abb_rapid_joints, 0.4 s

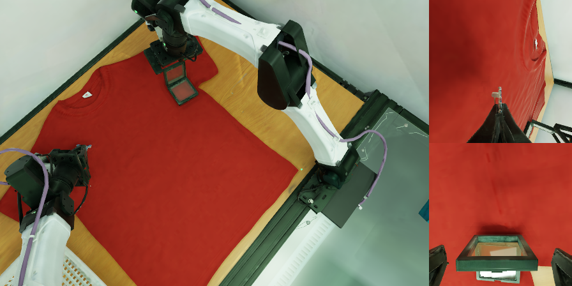R joints 6 138 130 -69 0 22, 522 -254 85, 23 2 -97, -27 -96 -8, 91. L joints -15 130 86 2 25 -69, 539 83 46, 54 -59 -60, 41 -44 80, 2. Camera 141 2 747, 20 -22 -95, -75 -66 0
T_ROB_R: MoveAbsJ [5.7,138.2,130.4,-68.6,0.1,22.0], vmax, fine, tool0;
T_ROB_R: g_MoveTo 91.0;
T_ROB_L: MoveAbsJ [-15.1,129.5,86.3,2.0,24.6,-69.3], vmax, fine, tool0;
T_ROB_L: g_MoveTo 2.1;

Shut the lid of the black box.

T_ROB_R: MoveAbsJ [5.5,137.9,128.1,-66.5,-0.9,20.4], vmax, fine, tool0;
T_ROB_R: g_MoveTo 86.2;
T_ROB_L: MoveAbsJ [-15.1,130.5,85.0,3.3,24.7,-69.5], vmax, fine, tool0;
T_ROB_L: g_MoveTo 0.0;
